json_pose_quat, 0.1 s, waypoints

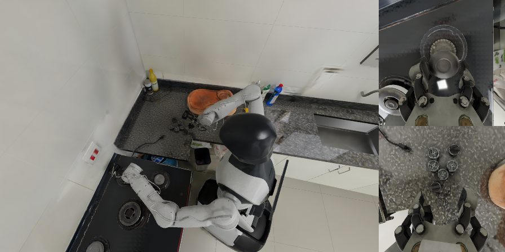R 491 -227 105, 63 9 -77, 14 -99 0, 87. L 653 340 34, 45 6 -89, 11 -99 -1, 71. Camera 122 380 1201, 27 -46 -85, -85 -53 1
{"right": {"position": [0.491, -0.227, 0.105], "rotation": [0.025, -0.939, -0.065, -0.338], "gripper": 0.087}, "left": {"position": [0.653, 0.340, 0.034], "rotation": [0.018, -0.970, -0.053, -0.235], "gripper": 0.071}}

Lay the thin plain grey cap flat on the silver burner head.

{"right": {"rotation": [0.025, -0.939, -0.066, -0.338], "gripper": 0.088}, "left": {"position": [0.678, 0.343, 0.026], "rotation": [0.021, -0.971, -0.057, -0.233], "gripper": 0.056}}
